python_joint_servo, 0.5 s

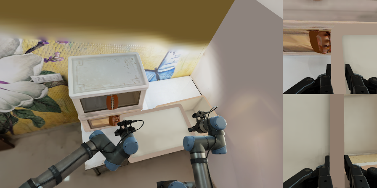R joints -92 -63 -112 -80 91 -13, 358 -528 361, 27 1 -96, 17 -98 4, 26. L joints -138 -93 -102 -50 122 -52, 395 -46 341, 64 8 -77, 17 -98 4, 25. Camera -12 3 1342, 56 -16 -81, -9 -99 13
right.servo_j([-1.611, -1.103, -1.953, -1.389, 1.593, -0.226])
right.gripper.move(0.026)
left.servo_j([-2.408, -1.615, -1.783, -0.870, 2.127, -0.908])
left.gripper.move(0.025)

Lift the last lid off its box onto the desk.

right.servo_j([-1.050, -0.928, -2.058, -1.485, 1.418, 0.302])
right.gripper.move(0.000)
left.servo_j([-2.203, -1.306, -2.162, -0.660, 2.025, -0.712])
left.gripper.move(0.000)
